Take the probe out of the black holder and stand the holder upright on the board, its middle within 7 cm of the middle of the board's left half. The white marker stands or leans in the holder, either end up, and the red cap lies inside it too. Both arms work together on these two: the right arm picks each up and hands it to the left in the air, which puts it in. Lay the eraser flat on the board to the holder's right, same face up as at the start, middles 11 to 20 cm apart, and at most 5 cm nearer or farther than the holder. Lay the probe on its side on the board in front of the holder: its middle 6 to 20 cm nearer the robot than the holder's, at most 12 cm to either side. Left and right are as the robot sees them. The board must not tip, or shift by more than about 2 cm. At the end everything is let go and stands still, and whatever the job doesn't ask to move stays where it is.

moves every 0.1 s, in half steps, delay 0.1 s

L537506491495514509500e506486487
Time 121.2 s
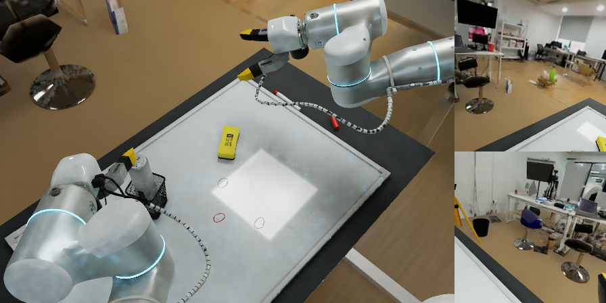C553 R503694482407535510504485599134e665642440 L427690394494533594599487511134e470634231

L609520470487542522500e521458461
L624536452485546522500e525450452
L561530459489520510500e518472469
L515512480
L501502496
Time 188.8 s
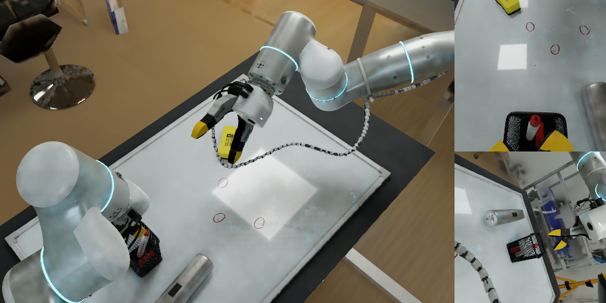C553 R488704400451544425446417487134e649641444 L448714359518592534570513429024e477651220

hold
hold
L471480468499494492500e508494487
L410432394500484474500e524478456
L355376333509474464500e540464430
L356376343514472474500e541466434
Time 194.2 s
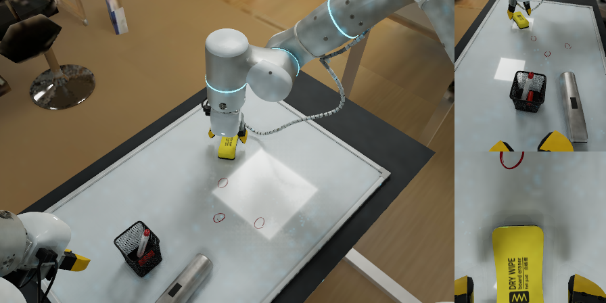C553 R499747446500600500401500517080e588596426 L429694332532585542579501438024e484645210

R504508501
R504506501500498500460
R502504500500498500460
R502502500500500498460
R502502500500500498460
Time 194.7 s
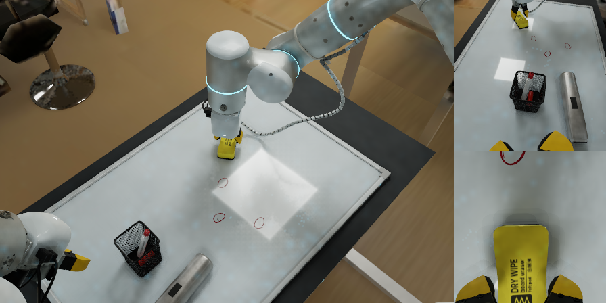C553 R500748447500600500401500517049e588597427 L429694332532585542579501438024e484645210

R500500500500500500460
R502500500500500500460
R502490500
R502480500
R498470500
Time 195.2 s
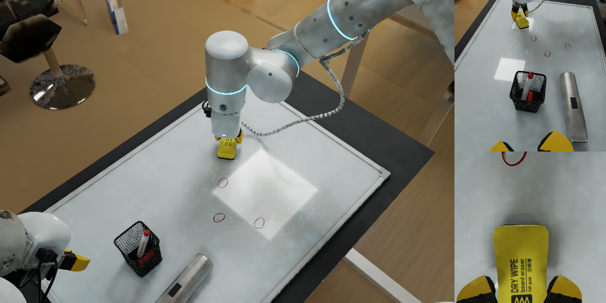C553 R500747447501600500401501516049e589596427 L429694332532585542579501438024e484645210

R498468500
R498468500
R498470500
R498480500
R498490500
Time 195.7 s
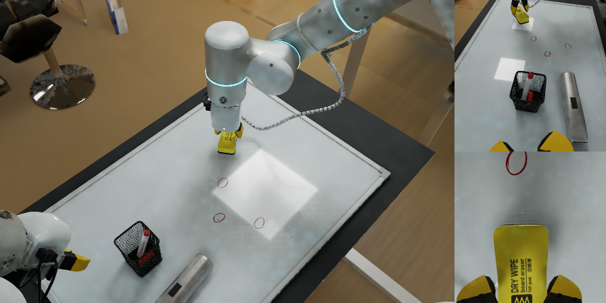C553 R500741447500600500401500517049e591593426 L429694332532585542579501438024e484645210

hold
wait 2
R491502481e494502499
R464506432500498498490e475514495
R428512365498494498490e450528489
R398512307496492501490e429544484
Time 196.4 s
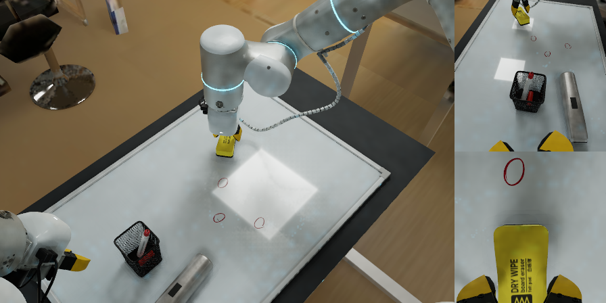C553 R497741440502600501402502518049e589594425 L429694332532585542579501438024e484645210

R393510275496494501490e420552477
R398506270496494503490e420558475
R411498288495494507490e428556474
R431494328495498507490e444546478
R458494387e463530483
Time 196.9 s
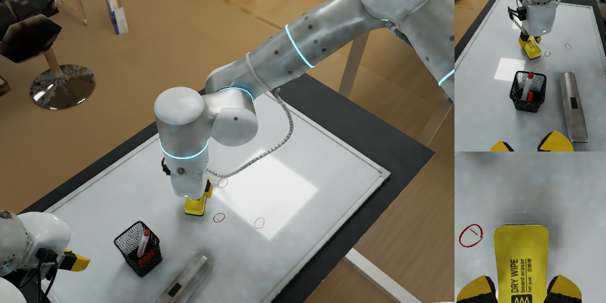C553 R478743393502600501402502518049e573605421 L429694332532585542579501438024e484645210

R476496445e483516492
R490496485
R496498501
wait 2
R498508500
R498516500
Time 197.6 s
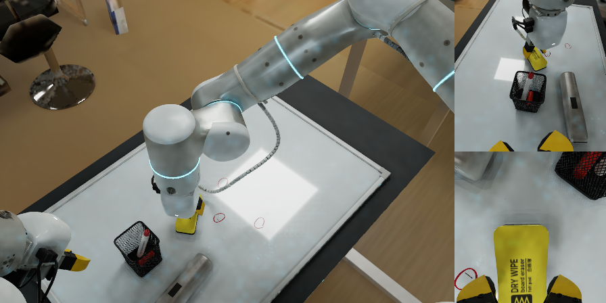C553 R474743383501600500401501517049e568609419 L429694332532585542579501438024e484645210

R500524500
R502526502e499526508
R502518502e504524512
R504514501
R505514503
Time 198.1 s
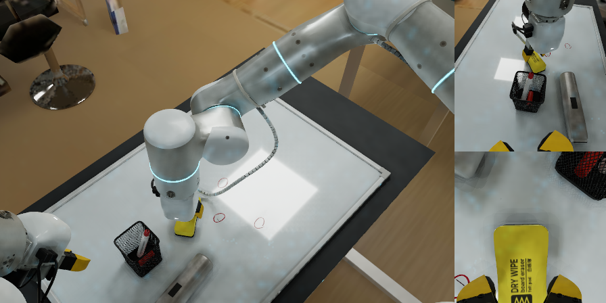C553 R473746383500600499401500517049e568612420 L429694332532585542579501438024e484645210

R502508502500500500522
R500504500500500500522
R500502500500500500518
hold
hold
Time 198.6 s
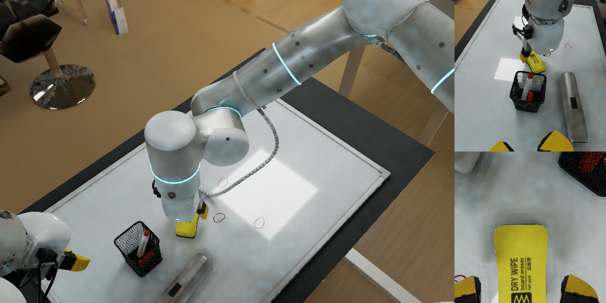C553 R474748383501600500401501517069e568613420 L429694332532585542579501438024e484645210

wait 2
R500490500
R500480500
R500470500
R498466498
R498466498
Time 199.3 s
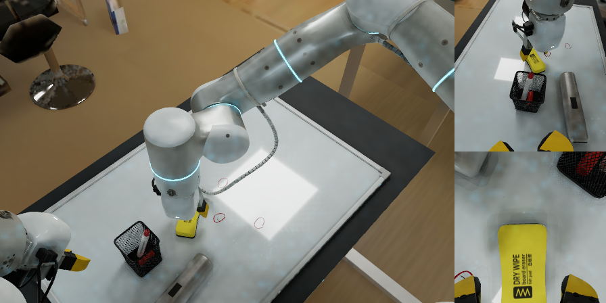C553 R474744383501600500401501517069e569611420 L429694332532585542579501438024e484645210

R498468498
R498480500
R500490500
hold
hold
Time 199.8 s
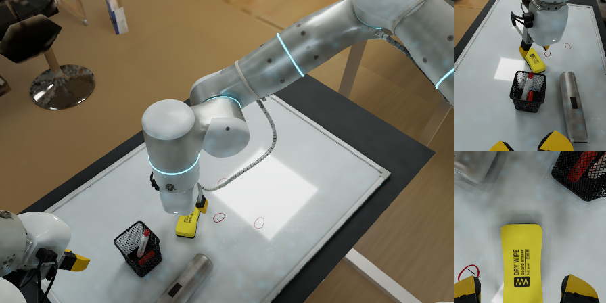C553 R474740383501600500401501517069e574608423 L429694332532585542579501438024e484645210

hold
R501484508500500502500e513492506
R509444533499498506500e548474525
R524400567495498511500e598456549
R550378598492500515500e649452568
R583386611488504516500e684468575
R614414603484504512500e702494570
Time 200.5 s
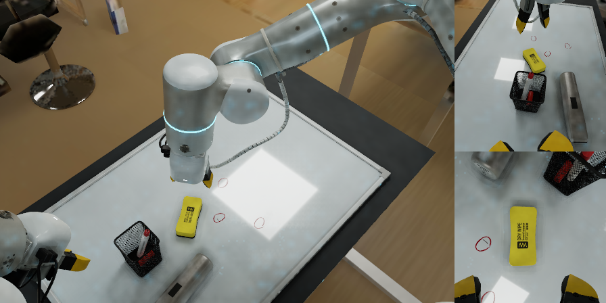C553 R480717397490599493401491514069e595604432 L429694332532585542579501438024e484645210

R623448581481504511500e696518555
R611478553483506507500e663532537
R581496527488504502500e606528519
R540502508e548512507
R512502500
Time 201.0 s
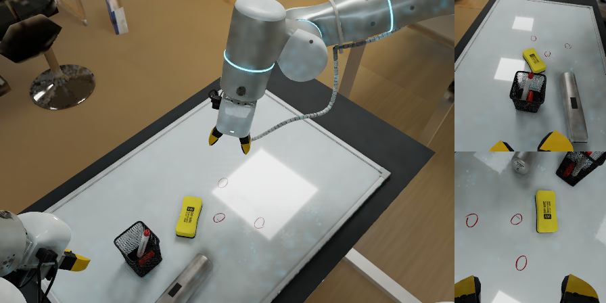C553 R499709408484597482402487518069e627607441 L429694332532585542579501438024e484645210

hold
hold
hold
hold
hold
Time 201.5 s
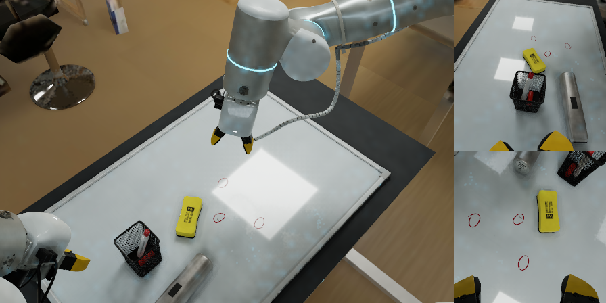C553 R500709408484597482402487518069e628608442 L429694332532585542579501438024e484645210

hold
hold
hold
hold
hold
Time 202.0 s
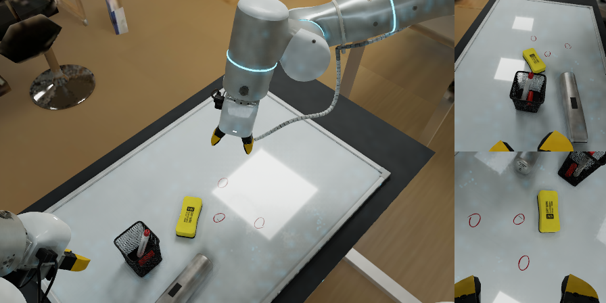C553 R500709408484597482402487518069e628608442 L429694332532585542579501438024e484645210

hold
hold
hold
hold
hold
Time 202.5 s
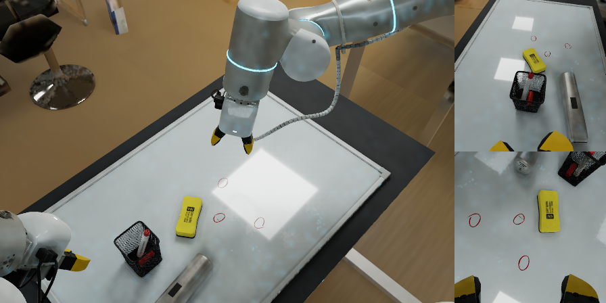C553 R500709408484597482402487518069e628608442 L429694332532585542579501438024e484645210

done
